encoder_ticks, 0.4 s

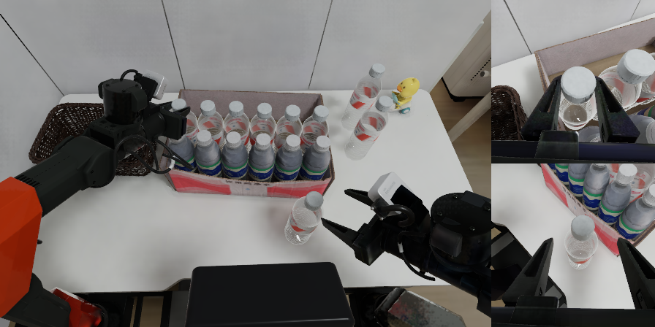R joints 41 58 -60 33 5 0, 153 -172 252, 62 60 -50, 70 -72 0, 65. L joints -25 102 -75 4 -1 -1, 413 124 213, 79 -40 -46, -45 -89 0, 32. Camera -16 -10 708, 49 -1 -87, -3 -100 0
2510,2714,1365,2428,2106,2052,65,1758,3214,1190,2088,2039,2040,32

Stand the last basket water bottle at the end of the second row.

2510,2714,1365,2428,2106,2052,66,1758,3214,1180,2107,2038,2038,43
